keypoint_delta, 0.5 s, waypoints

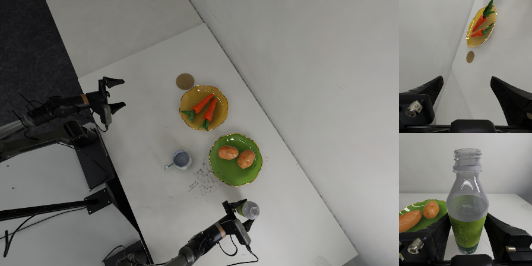R 189 811 -87, 84 25 48, 50 -2 -87, 62. L -325 737 371, 73 49 48, -19 82 -54, 99. Camera 955, 0 96 26, 100 0 0

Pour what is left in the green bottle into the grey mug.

R496496500520495466480497537 L501501501498502499500503500
